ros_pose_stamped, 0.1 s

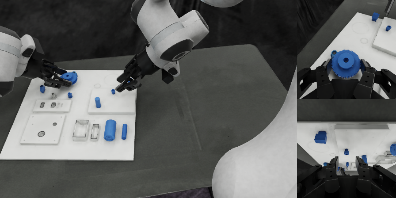R 554 -43 71, 13 70 -71, -98 18 0, 38. L 646 146 42, 22 -69 -69, -96 -30 0, 58. Camera -120 -5 707, 67 -13 -73, -18 -98 1
right_pose: {position: {x: 0.5541, y: -0.0433, z: 0.0708}, orientation: {x: -0.590, y: 0.711, z: 0.246, w: 0.294}}
right_gripper: {position: 0.0377}
left_pose: {position: {x: 0.6461, y: 0.1462, z: 0.0417}, orientation: {x: 0.739, y: -0.545, z: 0.319, w: 0.235}}
left_gripper: {position: 0.0576}

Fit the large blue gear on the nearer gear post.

right_pose: {position: {x: 0.5558, y: -0.0419, z: 0.0685}, orientation: {x: -0.590, y: 0.711, z: 0.245, w: 0.294}}
right_gripper: {position: 0.0365}
left_pose: {position: {x: 0.6463, y: 0.1462, z: 0.0421}, orientation: {x: 0.739, y: -0.545, z: 0.319, w: 0.235}}
left_gripper: {position: 0.0173}
